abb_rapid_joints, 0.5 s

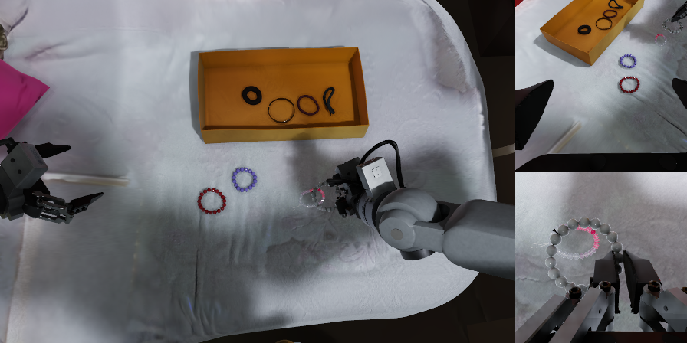R joints -9 42 -69 100 92 -20 38, 449 -132 60, 44 18 -88, 38 -93 0, 10. L joints 0 5 55 -106 -60 3 39, 422 314 317, 45 -65 -61, -82 -57 -1, 98. Camera 125 54 1104, 34 -2 -94, -5 -100 0
T_ROB_R: MoveAbsJ [-9.1,42.3,-68.6,100.4,91.8,-20.1,37.7], vmax, fine, tool0;
T_ROB_R: g_MoveTo 9.8;
T_ROB_L: MoveAbsJ [-0.3,5.3,55.2,-106.2,-59.6,2.9,38.8], vmax, fine, tool0;
T_ROB_L: g_MoveTo 98.4;

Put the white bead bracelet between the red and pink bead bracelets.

T_ROB_R: MoveAbsJ [-11.6,53.6,-65.1,96.8,94.7,-21.5,46.2], vmax, fine, tool0;
T_ROB_R: g_MoveTo 0.0;
